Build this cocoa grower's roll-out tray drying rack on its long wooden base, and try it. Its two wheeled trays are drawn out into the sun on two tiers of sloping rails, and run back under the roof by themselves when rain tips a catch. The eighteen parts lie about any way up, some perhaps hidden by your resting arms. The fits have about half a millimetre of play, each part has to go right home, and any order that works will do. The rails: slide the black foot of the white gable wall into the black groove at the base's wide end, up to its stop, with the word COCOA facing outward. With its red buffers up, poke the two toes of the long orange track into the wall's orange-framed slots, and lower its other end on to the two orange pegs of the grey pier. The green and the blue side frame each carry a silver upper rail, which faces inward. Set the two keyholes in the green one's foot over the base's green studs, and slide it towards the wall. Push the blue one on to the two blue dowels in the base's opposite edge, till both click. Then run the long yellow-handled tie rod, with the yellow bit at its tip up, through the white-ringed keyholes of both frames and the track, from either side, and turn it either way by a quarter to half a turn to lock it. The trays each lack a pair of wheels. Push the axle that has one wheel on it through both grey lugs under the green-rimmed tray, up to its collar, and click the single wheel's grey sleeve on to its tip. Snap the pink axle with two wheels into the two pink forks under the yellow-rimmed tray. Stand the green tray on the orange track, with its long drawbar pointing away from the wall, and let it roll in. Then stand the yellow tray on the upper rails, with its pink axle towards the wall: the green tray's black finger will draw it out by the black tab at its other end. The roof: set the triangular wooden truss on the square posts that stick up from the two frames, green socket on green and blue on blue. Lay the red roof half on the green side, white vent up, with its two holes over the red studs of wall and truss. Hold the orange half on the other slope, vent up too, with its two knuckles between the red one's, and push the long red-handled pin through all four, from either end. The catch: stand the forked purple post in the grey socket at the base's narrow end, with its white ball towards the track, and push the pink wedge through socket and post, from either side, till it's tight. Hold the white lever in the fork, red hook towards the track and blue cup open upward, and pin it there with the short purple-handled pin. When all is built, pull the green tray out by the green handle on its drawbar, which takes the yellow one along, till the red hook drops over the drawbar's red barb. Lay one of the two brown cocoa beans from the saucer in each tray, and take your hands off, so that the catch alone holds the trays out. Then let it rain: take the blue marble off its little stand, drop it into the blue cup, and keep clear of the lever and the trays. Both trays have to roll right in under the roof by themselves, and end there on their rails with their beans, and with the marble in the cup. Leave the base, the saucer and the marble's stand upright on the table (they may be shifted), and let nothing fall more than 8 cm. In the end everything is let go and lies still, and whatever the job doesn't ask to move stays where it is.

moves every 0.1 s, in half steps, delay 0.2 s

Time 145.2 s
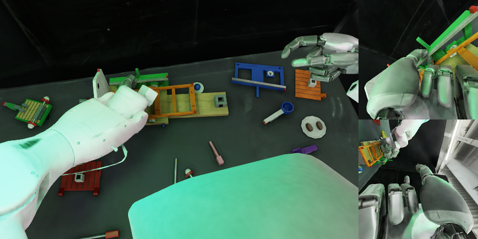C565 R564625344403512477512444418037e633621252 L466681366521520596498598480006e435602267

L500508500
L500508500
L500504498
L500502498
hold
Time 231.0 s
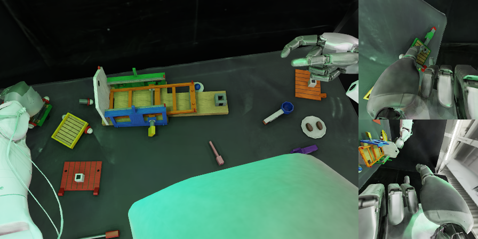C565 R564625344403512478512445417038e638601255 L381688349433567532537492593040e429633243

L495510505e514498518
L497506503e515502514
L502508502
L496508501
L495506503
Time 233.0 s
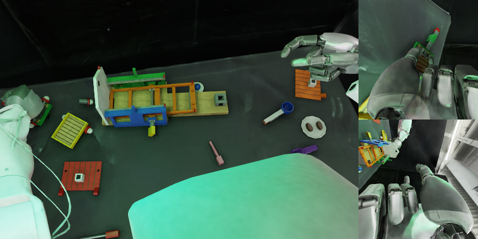C565 R564625344403512478512445417038e638601255 L378695351433567533537491592024e432625254

L500502500500500500488
L502500500500500502488e501506496
L500502498
hold
hold
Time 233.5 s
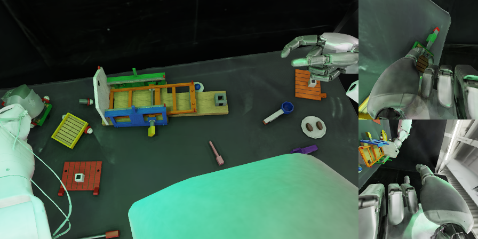C565 R564625344403512478512445417038e638601255 L378695352433566533537491593023e432626254

hold
hold
L500488500
L500476500
L498482500
L500482500
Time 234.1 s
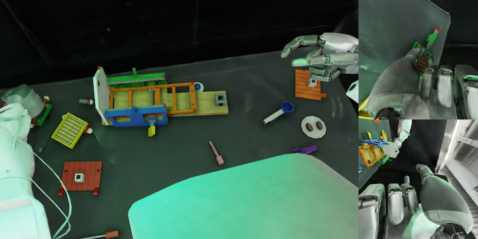C565 R564625344403512478512445417038e638601255 L378694351433566533537492593023e432627252

L500474502
L500480502
L500490500
L500492502
L500494502
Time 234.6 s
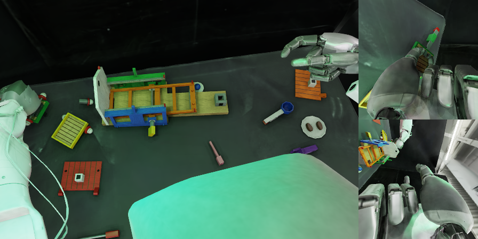C565 R564625344403512478512445417038e638601255 L378689351433566533537492593023e431630248

L500494502
L500496502
hold
L500496502
hold
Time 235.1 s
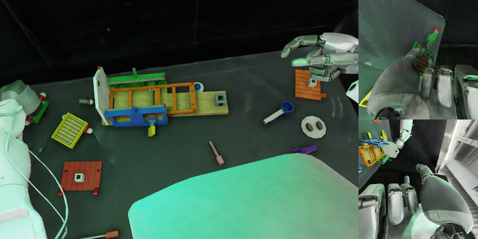C565 R564625344403512478512445417038e638601255 L378689351433566532537492593023e431630248

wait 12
L496496499500500502490e498500498
L481484496499502512490e492504490
L461468489500504527490e485508476
L450450484502504537490e477510464
L451436483501508548490e471510454
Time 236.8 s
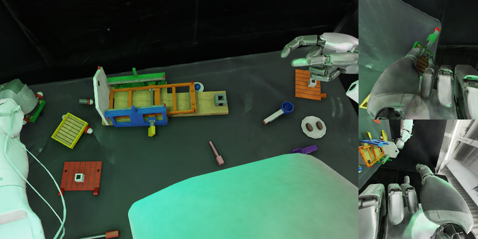C565 R564625344403512478512445417038e638601255 L375685351429562534539494592023e429630246

L458424484500512555490e467508449
L478416487501518560490e464504442
L506410491502524562490e463502436
L537416492502528562490e464496434
L569426493505532559490e464490434
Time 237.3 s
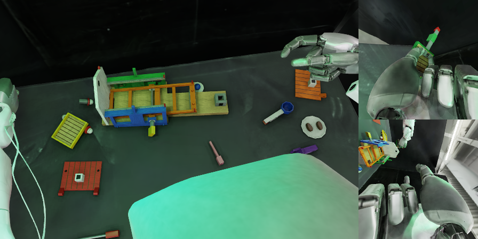C565 R564625344403512478512445417038e638601255 L367666348413522544548514587023e422632234

L599438490506536555490e466486435
L619454484505540548490e469482439
L630470479505542542490e472478444
L634482471505540534490e476476453
L626490468504536526490e480476461
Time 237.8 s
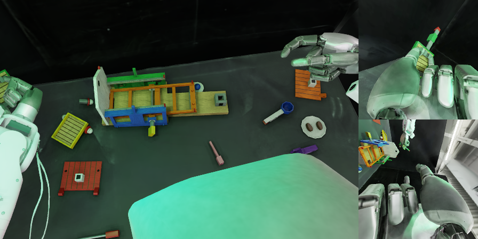C565 R564625344403512478512445417038e638601255 L391649345433478571561537570023e413629217

L606494467504530519490e484480470
L580498471501522513490e489484477
L547500482500514508490e493490486
L516500493501506504490e497496495
hold
